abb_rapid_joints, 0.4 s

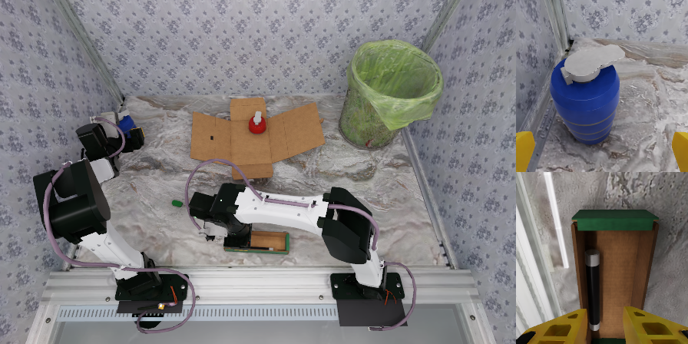R joints 71 117 96 -72 1 -15, 121 49 78, -1 -6 -100, 100 -7 0, 23. L joints 23 105 54 24 16 6, 475 463 113, 90 10 -43, 12 -99 1, 93. Camera -112 -1 853, 50 0 -87, 0 -100 -1
T_ROB_R: MoveAbsJ [71.0,116.7,95.6,-72.3,0.8,-14.6], vmax, fine, tool0;
T_ROB_R: g_MoveTo 23.2;
T_ROB_L: MoveAbsJ [23.4,104.8,54.1,24.2,15.9,6.0], vmax, fine, tool0;
T_ROB_L: g_MoveTo 93.0;

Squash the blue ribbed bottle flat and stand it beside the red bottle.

T_ROB_R: g_MoveTo 22.8;
T_ROB_L: MoveAbsJ [23.8,106.1,54.9,27.1,15.2,5.1], vmax, fine, tool0;
